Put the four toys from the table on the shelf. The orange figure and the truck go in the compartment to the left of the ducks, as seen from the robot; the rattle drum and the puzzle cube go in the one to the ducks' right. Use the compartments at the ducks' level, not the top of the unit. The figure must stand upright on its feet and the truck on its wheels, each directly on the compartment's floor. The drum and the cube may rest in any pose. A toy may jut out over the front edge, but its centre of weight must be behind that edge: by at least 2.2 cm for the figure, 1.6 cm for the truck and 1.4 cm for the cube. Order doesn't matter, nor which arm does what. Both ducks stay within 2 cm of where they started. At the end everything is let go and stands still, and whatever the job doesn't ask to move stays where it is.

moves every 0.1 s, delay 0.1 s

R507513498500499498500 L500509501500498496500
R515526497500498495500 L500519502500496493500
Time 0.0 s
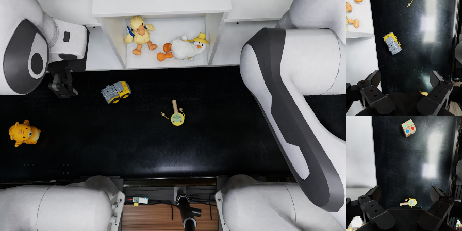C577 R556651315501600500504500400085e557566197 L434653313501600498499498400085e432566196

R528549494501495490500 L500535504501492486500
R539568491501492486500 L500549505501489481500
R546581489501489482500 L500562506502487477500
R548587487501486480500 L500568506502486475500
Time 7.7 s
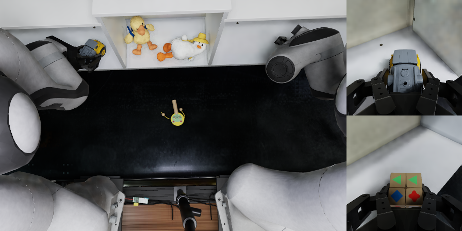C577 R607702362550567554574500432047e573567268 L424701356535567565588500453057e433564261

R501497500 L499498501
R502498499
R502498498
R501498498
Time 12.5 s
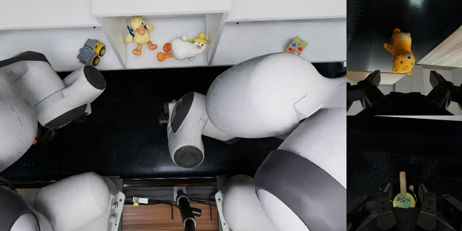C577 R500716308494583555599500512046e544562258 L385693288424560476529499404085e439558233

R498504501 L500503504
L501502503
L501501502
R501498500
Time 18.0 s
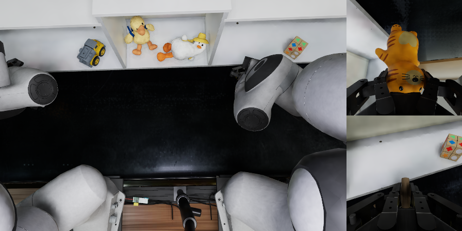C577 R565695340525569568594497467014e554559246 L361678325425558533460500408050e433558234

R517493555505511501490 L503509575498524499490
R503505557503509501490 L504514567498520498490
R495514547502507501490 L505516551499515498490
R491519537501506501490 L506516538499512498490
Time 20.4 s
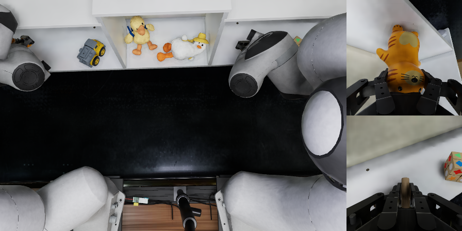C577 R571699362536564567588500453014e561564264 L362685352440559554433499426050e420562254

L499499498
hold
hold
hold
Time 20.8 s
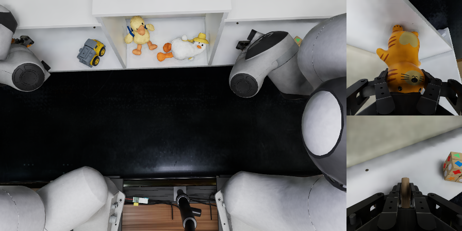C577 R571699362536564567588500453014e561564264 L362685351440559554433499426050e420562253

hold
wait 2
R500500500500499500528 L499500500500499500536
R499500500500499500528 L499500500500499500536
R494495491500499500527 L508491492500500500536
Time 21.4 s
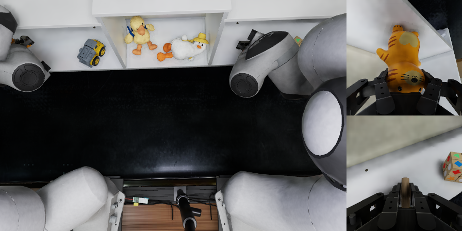C577 R572699362536564567588500453019e561563263 L362685351440559554433499426053e420562253

R489491481500499500518 L518482484500500500528
R484486464500499500509 L530471469500500500519
R480481451 L540463456500499500510
R483482449501500500540 L537468450
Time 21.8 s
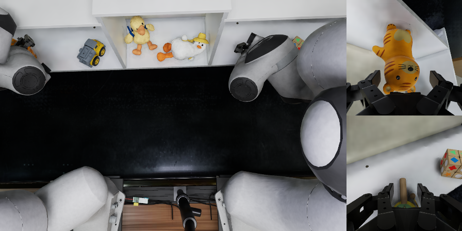C577 R570698357536565567588499453042e559562260 L365681347439559553433499426085e424560247

R487484451502500500540 L529475446
R492488466502500500540 L519485460
R494492480502500500531 L511493474
R494495492502500501522 L506497487
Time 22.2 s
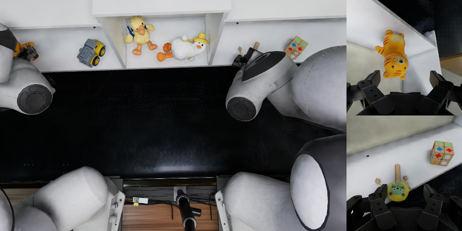C577 R568695344537565567588498453068e554559248 L372674335438557554433499426085e434558232

R493497498502500501513 L504500495
R492499501 L502502498498500498500
R492500501 L502502500498500497500
R493500501 L501501500
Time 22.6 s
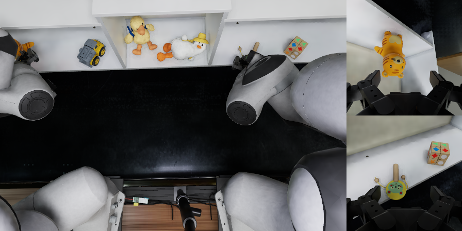C577 R568694343537564567588499453085e553558245 L373673332438557554433498426085e436558228

R496500501
L500499502
L500499503
L500499503
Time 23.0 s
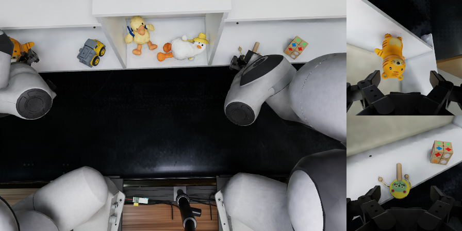C577 R566694343536564568589500453085e553558245 L373674332439559553433499425085e436558228

hold
hold
hold
hold
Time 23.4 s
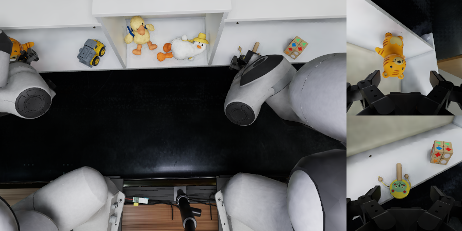C577 R566694343536564568588500453085e553558245 L373673332439559553433499425085e436558228

hold
hold
hold
hold
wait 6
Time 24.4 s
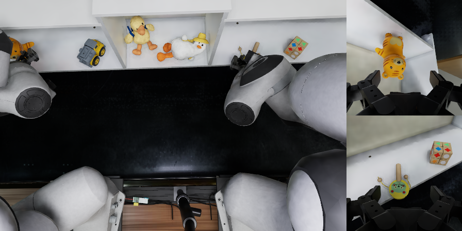C577 R566694343536564568588500453085e553558245 L373674332440559553433499425085e436558228

hold
hold
hold
hold
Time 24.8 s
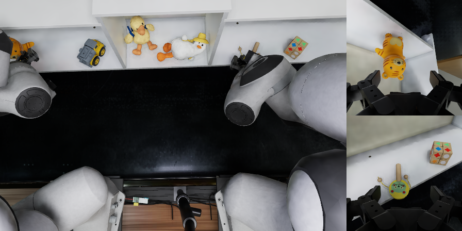C577 R566694343536564568588500453085e553558245 L373674332440559553433499425085e435558229

hold
hold
hold
hold
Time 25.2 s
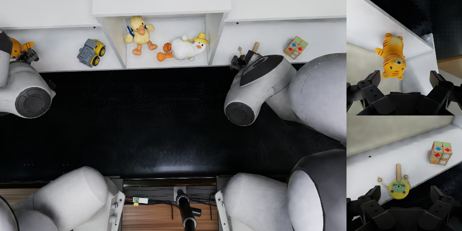C577 R566694343536564568588500453085e553558245 L373674333440559553433499425085e435558229

done
